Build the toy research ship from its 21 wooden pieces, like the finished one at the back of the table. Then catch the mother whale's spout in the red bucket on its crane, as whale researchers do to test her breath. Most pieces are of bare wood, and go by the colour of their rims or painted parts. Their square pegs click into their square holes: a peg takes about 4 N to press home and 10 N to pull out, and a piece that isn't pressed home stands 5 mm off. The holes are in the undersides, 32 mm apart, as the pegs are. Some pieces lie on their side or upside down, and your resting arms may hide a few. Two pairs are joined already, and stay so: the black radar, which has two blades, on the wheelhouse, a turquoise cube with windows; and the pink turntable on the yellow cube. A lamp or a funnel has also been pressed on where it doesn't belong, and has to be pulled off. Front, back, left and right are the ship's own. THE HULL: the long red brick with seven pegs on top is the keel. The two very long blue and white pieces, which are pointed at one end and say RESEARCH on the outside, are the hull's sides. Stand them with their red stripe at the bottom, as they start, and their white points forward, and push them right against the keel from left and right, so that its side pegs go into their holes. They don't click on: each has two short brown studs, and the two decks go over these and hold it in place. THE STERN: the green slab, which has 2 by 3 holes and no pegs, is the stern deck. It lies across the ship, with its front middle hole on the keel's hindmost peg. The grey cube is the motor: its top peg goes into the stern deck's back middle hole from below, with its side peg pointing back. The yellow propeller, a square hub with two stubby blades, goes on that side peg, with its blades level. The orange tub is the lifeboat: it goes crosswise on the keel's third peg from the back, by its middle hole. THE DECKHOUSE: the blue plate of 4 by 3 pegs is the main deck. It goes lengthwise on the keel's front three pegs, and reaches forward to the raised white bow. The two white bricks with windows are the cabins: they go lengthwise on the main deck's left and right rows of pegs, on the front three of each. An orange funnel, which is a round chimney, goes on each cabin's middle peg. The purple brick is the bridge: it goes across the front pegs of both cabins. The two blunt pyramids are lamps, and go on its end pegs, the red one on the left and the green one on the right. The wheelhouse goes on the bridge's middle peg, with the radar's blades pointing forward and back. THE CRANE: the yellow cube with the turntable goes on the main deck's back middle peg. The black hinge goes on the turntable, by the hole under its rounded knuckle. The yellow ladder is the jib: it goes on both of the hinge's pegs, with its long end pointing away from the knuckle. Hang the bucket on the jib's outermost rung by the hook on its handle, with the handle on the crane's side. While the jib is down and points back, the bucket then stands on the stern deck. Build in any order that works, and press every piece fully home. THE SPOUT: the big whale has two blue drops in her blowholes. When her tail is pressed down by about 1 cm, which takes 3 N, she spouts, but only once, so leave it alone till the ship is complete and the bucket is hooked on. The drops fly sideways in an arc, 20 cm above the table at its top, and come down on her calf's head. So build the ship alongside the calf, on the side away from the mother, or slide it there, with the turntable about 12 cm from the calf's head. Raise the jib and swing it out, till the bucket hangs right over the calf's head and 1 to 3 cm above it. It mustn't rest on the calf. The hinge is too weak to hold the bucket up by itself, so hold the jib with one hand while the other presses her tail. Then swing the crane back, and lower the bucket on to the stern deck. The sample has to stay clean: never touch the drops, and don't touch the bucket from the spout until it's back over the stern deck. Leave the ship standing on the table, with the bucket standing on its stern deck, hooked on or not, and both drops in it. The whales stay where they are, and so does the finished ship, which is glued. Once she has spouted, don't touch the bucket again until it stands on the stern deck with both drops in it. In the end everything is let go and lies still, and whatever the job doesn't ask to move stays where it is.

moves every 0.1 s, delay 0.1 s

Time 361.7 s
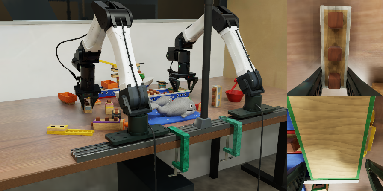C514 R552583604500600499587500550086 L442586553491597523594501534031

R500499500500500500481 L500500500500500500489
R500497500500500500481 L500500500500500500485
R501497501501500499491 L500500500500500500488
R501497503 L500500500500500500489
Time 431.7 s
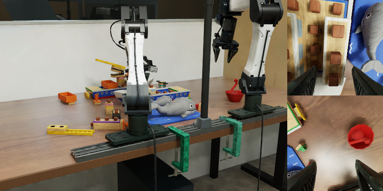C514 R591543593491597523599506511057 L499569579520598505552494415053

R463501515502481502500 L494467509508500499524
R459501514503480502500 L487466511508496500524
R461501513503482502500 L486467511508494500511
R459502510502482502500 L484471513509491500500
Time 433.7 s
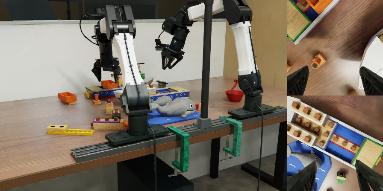C514 R529552597465593514553507584057 L460564589499596528597508476076

R454510481501482503500 L482498504505488500500
R466507486501486502500 L490498503503493500500
R467508484501486502500 L490498502503493499500
R464509481501485503500 L488498503504492500500
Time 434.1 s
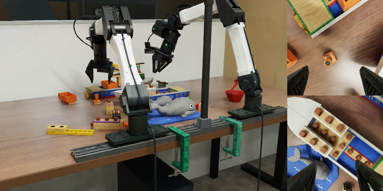C514 R518555592461592510539507592057 L452565589494595530599509493076

R457511476501483503500 L483497504505490500500
R467510480500486502500 L489496502504493500500
R468510479501487502500 L488497501504492500500
R466510478501486503500 L487497502505492500500
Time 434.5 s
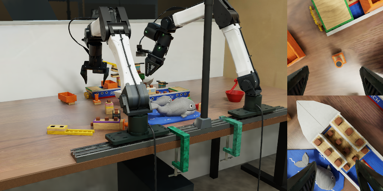C514 R508558586459591506526506596057 L446566589489594532599509507076

R460511472501484503500 L484498502505490500500
R469511477500487502500 L489497501503493500500
R470512476501487502500 L489498500503493500500
R469511474501486503500 L487497502505492500500
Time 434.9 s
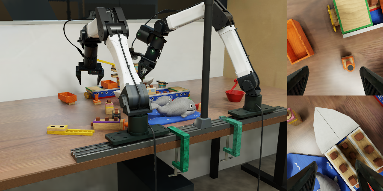C514 R499560580456590502513505599057 L439567588485593533597508521076

R464513468501484503500 L482496502506490500500
R472512473500487502500 L488496500504493500500
R473513473500487502500 L488498500503493500500
R472512471501486503500 L487497501504492501500
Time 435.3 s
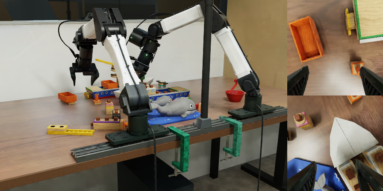C514 R490563572454589497501503600057 L432567587480592534593507535076

R467514465501484504500 L483497501506490501500
R475513470500487502500 L487496501505493501500
R477514470500488502500 L487497499504493500500
R478514473500489502500 L487498500504494500500
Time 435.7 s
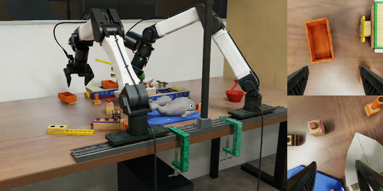C514 R482567563453588492487502599057 L425568586475590535587505549076

R477514472500488502500 L487499502504494501500
R479514472500489502500 L488498502504494501500
R484511480500492502500 L494495504504497501500
R487511485499494501500 L497496506503500502500
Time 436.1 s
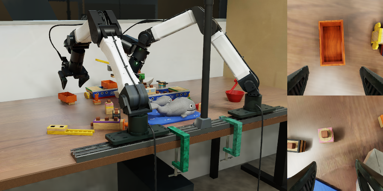C514 R478570557452587489479500598057 L419570585472590535582503558076

R487512488499495501500 L498498508503501502500
R487514488499496501500 L499501508502502502500
R489514487499496500500 L499502507501503501500
R490513486499496500500 L499500507501503501500
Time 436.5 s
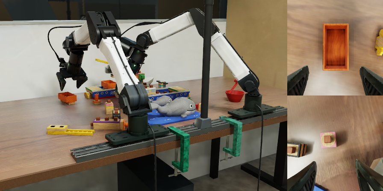C514 R475572556451587488477500597057 L417572585470589535579502561076

R489512488499496501500 L498497508502503502500
R489512488499496501500 L498493511503503503500
R490511489499496500500 L498489512504503503500
R492509490499497500500 L499487511504504503500
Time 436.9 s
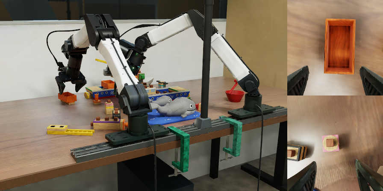C514 R474574554451587488475500597057 L416576585471590533578502563076

R493507491499497500500 L500486511504505503500
R494506491499497500500 L501484511504505503500
R494506492 L502485511503505503500
R495507492 L503485511503505503500
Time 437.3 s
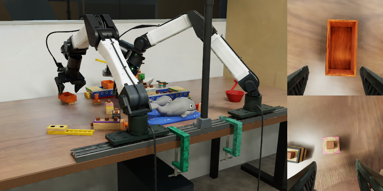C514 R473574554451586487475500597057 L415576585470590533577502564076

R497507492 L503485512503506503500
R498504495 L503485511503505503500
R499500498 L503487510503505503500
R499498500 L503491506502504502500
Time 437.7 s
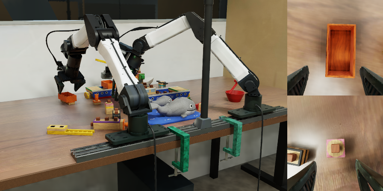C514 R472576552452587485472501596057 L414575586469588535578502563076

L503492504
L503493503
L503493503
L503493503
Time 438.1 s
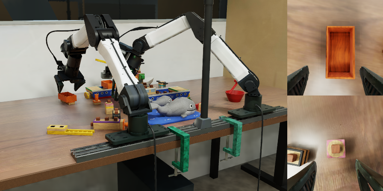C514 R472576552452587485472501596057 L414575586469588535579503561076

L503493502
L502494502
L501494501
L500494501
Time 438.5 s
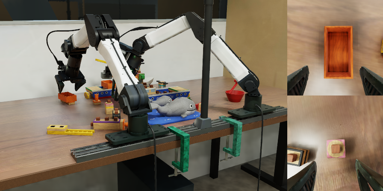C514 R472576552452587485472501596057 L415574587469588536579503561076

L500494500
L500495500
L500498500
hold
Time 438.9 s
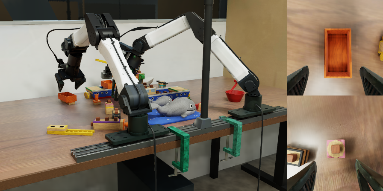C514 R472576552452587485472501596057 L415572587469587537579503561076

L501503499
L501503499
L501503499
L501503499
L499508502
L499514506500499499500
L498519509
L497524510500498498500
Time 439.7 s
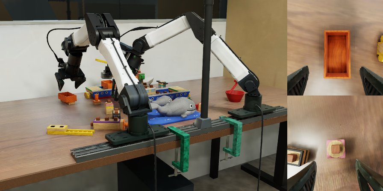C514 R472576552452586485472501596057 L415572588468587538580503561076

L496530510499498497500
L495536507498498496500
L497534504497499496500
L497531503497499497500
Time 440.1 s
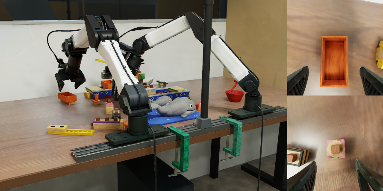C514 R472576552452586485472501596057 L414574591468586540579501561076

L496528504498499498500
L495528504498499498500
L496530503497499497500
L496531503497499497500
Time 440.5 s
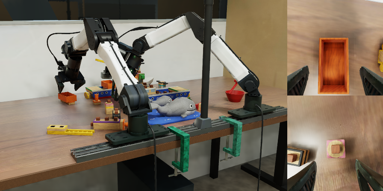C514 R472576552452586485472501596057 L413576592468586540579501561076

L496531502497499497500
L497530501497499497500
L497527500497499497500
L498525499497498498500
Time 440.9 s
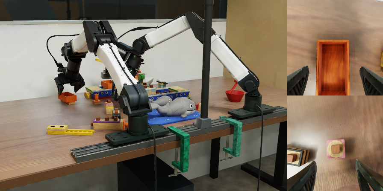C514 R472576552452586485472501596057 L412579594468586540579501561076

L498523499498498498500
L498524498497499498500
L499524497497499497500
L499522497497499498500
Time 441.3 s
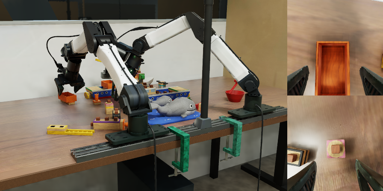C514 R472576552452586485472501596057 L412580594468586540579501561076

L499514497
L498504499
L498499499
L498498500
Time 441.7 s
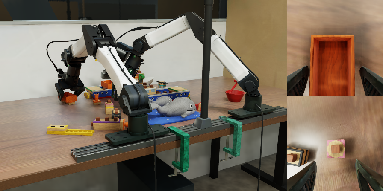C514 R472576552452586485472501596057 L413585593470588538579501561076

L498499500
L498499499
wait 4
L500499500500500500464
L500499500500500500464
L500499500500500500483
L500499500500500500490
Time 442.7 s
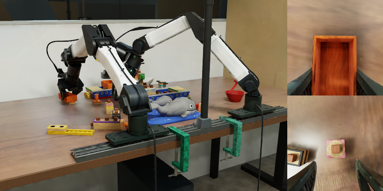C514 R472576552452586485472501596057 L412585593470587538579501561052

L501499500500500500489
L500499500500500500489
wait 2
R502495504 L500492501
R503490507500502500500 L500485501
R506481511500503500500 L499472502
R509472516501504500500 L499462503502500501490
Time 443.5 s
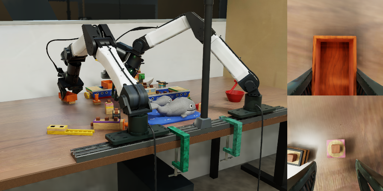C514 R472576552453587485472501596057 L413583593470588537579501561052

R512465525502506501500 L499453506505500503490
R513460531502507502500 L499446507507500505490
R516463533502508501500 L500439507509500505490
R520470534502509501500 L501427508511500507490
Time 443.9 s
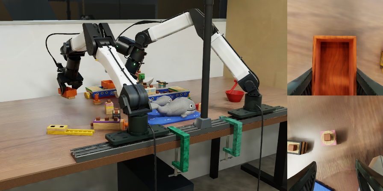C514 R477568559454588488479502598057 L413576593470588536579501562052

R524475534503509500500 L502419510513500508490
R529478534502509498500 L503417509513500508490
R525489523501507497500 L505435508511501506490
R527495522501507496500 L507439506510501506490
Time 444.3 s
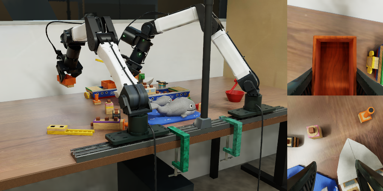C514 R482560569451587494487499599057 L412562595466583544579500562052

R532498523500508495500 L509440504510501506490
R538496528500510495500 L510433505511501506490
R530495523501508496500 L509439504510501506490
R532494521501508496500 L513436504511501506490
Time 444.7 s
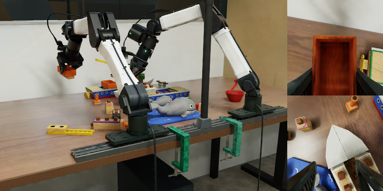C514 R490558577453588498495499600057 L413552596463579549579499561052

R535496520500508495500 L517436504511501506490
R541496523499509495500 L520432504512501506490
R532497519500508496500 L516442503510501505490
R534497517500508496500 L522447505509501504490
